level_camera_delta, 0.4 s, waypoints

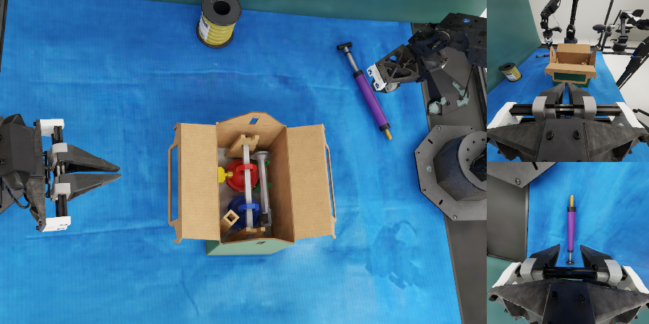R 473 810 450, -1 100 2, -92 0 -39, 43. L -49 701 196, 96 24 16, 16 0 -99, 1. Camera 892, 20 93 30, 98 -21 0

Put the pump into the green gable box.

R503507495497501498501 L500500500500500500501
